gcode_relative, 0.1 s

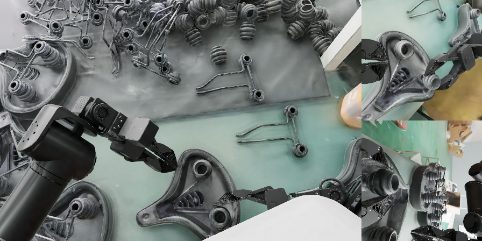R 184 -53 97, -3 96 -27, 100 4 3, 50. L 314 40 125, -38 -59 -71, -84 55 0, 0. Camera 164 41 908, 32 -4 -95, -14 -99 0

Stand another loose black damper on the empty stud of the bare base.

T1 G91 G1 X0.2 Y-0.7 Z-3.6 A0.0 B0.0 C0.0 S8.8
T2 G91 G1 X0.0 Y0.0 Z0.0 A0.0 B0.0 C0.0 S0.4
